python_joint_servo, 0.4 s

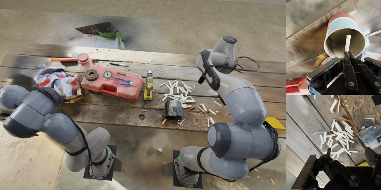R joints -1 -9 -3 -120 0 111 -61, 502 -347 338, -1 1 -100, -83 56 1, 78. L joints 54 19 13 -113 -31 125 114, 307 815 156, 30 -17 -94, 48 88 -1, 5. Camera -96 30 1200, 46 2 -89, 8 -100 2
right.servo_j([-0.026, -0.163, -0.058, -2.098, 0.002, 1.935, -1.059])
right.gripper.move(0.078)
left.servo_j([0.935, 0.330, 0.229, -1.979, -0.546, 2.184, 1.995])
left.gripper.move(0.005)

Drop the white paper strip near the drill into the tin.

left.servo_j([0.935, 0.331, 0.234, -1.967, -0.579, 2.164, 2.027])
left.gripper.move(0.000)
